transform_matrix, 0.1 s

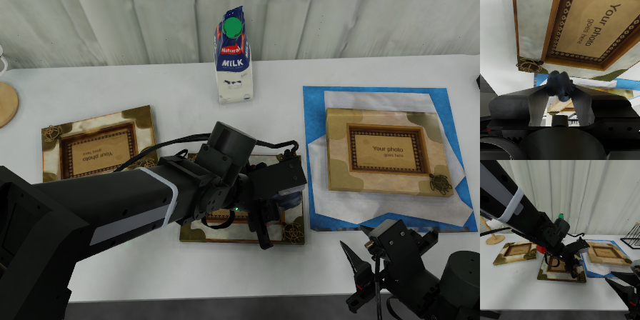R 313 -175 89, 70 53 -47, -61 80 -1, 42. L 383 -54 65, 16 -61 -77, 97 25 0, 27. Camera 152 -5 702, 44 3 -90, 3 -100 -2
right matrix: -0.373 -0.606 0.703 0.313 -0.289 0.796 0.532 -0.175 -0.882 -0.005 -0.472 0.089; gripper: 0.042
left matrix: -0.194 0.968 0.159 0.383 0.750 0.251 -0.612 -0.054 -0.632 0.001 -0.775 0.065; gripper: 0.027

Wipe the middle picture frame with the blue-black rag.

right matrix: -0.373 -0.605 0.703 0.313 -0.289 0.796 0.532 -0.175 -0.882 -0.004 -0.472 0.089
left matrix: -0.219 0.963 0.156 0.410 0.746 0.268 -0.610 -0.036 -0.630 -0.017 -0.777 0.064; gripper: 0.000
